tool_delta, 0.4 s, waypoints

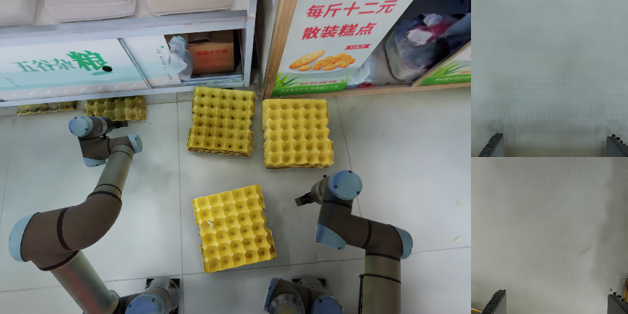R 276 946 94, 1 100 0, -94 1 -35, 86. L -584 1166 463, -4 92 39, -100 -1 -10, 87. Camera 1177, 0 97 25, 100 0 0

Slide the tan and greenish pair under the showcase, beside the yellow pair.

R500500500500500500501 L439500528500500500501
